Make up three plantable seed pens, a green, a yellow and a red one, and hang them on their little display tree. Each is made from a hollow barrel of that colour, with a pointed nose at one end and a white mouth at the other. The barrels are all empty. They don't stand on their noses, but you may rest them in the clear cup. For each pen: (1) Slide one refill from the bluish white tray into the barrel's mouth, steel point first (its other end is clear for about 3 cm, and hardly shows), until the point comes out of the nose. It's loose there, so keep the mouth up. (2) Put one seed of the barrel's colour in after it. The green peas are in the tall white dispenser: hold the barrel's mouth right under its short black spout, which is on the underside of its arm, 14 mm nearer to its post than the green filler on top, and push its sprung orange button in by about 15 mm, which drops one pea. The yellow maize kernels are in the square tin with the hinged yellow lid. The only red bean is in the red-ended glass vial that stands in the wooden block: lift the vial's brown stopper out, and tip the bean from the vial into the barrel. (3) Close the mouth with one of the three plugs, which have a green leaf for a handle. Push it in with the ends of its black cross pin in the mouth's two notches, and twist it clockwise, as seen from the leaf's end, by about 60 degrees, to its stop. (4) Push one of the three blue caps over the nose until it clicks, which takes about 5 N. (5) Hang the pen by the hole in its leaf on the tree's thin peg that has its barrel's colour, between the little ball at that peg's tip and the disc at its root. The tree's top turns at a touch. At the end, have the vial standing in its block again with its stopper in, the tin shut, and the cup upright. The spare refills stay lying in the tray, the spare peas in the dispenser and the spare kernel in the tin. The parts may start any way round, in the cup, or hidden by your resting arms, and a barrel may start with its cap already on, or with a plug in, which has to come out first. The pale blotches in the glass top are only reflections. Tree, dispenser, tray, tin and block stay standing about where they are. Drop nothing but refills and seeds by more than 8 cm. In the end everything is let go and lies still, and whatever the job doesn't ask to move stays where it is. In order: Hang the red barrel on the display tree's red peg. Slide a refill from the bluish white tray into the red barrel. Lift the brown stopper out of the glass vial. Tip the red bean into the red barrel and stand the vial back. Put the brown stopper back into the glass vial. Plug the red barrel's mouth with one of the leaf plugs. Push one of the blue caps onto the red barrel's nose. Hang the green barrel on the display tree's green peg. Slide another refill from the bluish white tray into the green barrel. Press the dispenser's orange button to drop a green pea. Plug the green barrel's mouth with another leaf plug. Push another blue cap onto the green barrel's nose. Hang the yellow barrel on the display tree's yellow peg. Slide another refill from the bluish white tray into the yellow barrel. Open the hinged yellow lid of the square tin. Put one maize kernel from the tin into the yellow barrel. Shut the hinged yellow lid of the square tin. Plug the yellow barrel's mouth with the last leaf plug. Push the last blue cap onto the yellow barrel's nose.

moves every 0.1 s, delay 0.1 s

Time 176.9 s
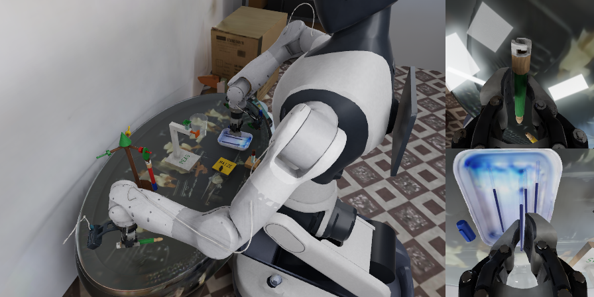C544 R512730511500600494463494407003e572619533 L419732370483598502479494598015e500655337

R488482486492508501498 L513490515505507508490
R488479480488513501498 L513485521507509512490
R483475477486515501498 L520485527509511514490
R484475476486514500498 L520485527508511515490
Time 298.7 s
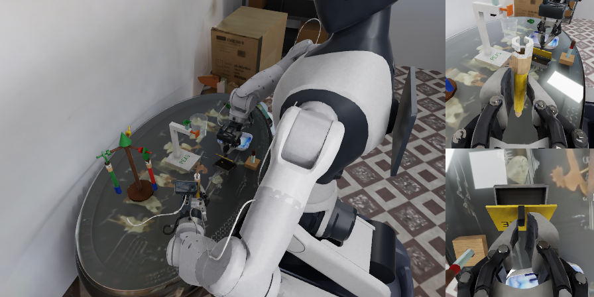C544 R500725472473588460414498551007e580637531 L476694405504504600600496496016e507631303

R494507487516499491494
R495509488516499490494
R496511491517500489494
R496511492518500489494
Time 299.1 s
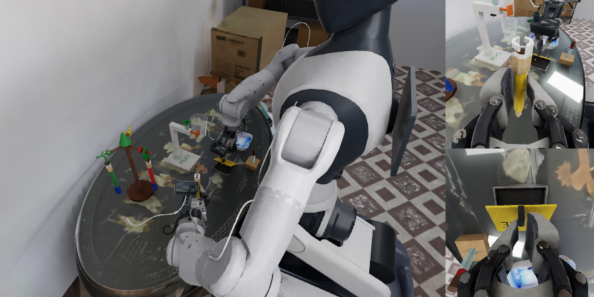C544 R498728468488598486414497550007e563640522 L476694405504504600600496496016e507631303

R497512492517500490494
R496513493517500490494
R497508496510500494494
R498508496509500495494
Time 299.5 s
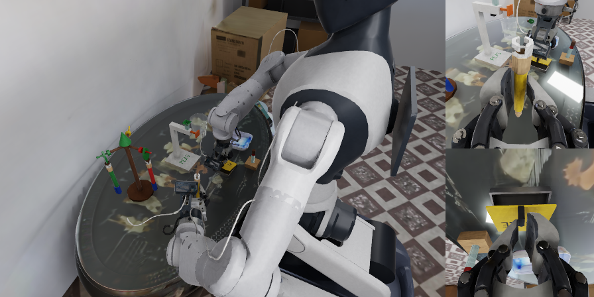C544 R497732465500600506413497549007e550641512 L476694405504504600600496496016e507631303

R499509498511500493494
R499509494510500493494e472492471
R499506498506500496494e480487483
R497505502507499497494
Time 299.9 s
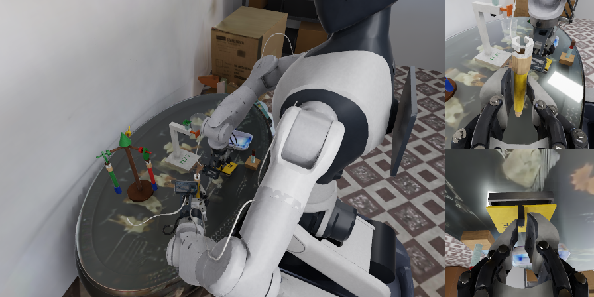C544 R497734463508598518413498549007e542641502 L476694405504504600600496496016e507631303

R497506502509500496494
R498507498509500495494
R500508498508500495494e483493471
R500505499505501497522e487491482
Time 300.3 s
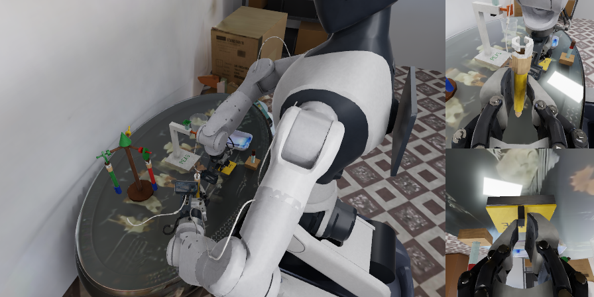C544 R496736464514595529413498549007e537640494 L476694405504504600600496496016e507631303

R499503501502500500522
R500502501500500500517
hold
hold
